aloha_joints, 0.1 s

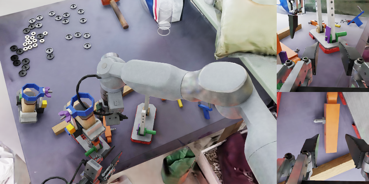R joints 18 78 -80 46 -13 39 -51, 613 -51 56, 3 15 -99, 21 96 15, 43. L joints 30 -52 49 -76 -45 -31 13, 482 -35 73, 48 -87 -9, -88 -48 0, 34. Camera 107 52 1030, 50 -23 -84, -42 -91 0
[0.522, -0.907, 0.863, -1.331, -0.777, -0.547, 0.220, 0.35, 0.320, 1.361, -1.404, 0.808, -0.225, 0.685, -0.890, 0.44]

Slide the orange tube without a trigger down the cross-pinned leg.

[0.522, -0.907, 0.863, -1.331, -0.777, -0.547, 0.220, 0.34, 0.308, 1.372, -1.407, 0.785, -0.238, 0.691, -0.875, 0.43]
